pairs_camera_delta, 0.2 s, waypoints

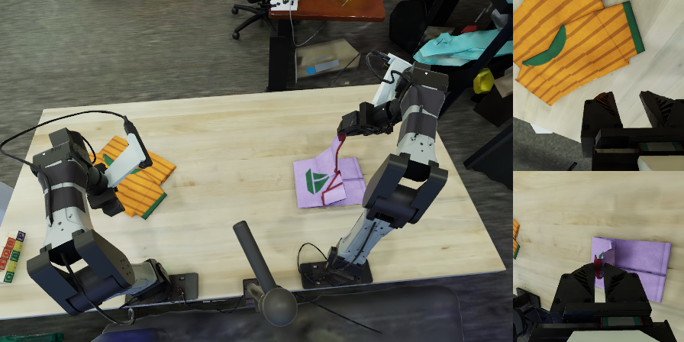R 252 -111 807, -48 15 87, 88 13 46, 12. L -399 74 786, -7 36 93, 49 82 -28, 41. Camera 851, -1 -48 -87

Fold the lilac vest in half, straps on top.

R: position x=+2 y=-1 z=-6 rotation rx=+0.8 ry=-2.0 rz=+0.7 grip=-12 | L: position x=+0 y=+0 z=+0 rotation rx=+0.1 ry=+0.0 rz=+0.0 grip=-1
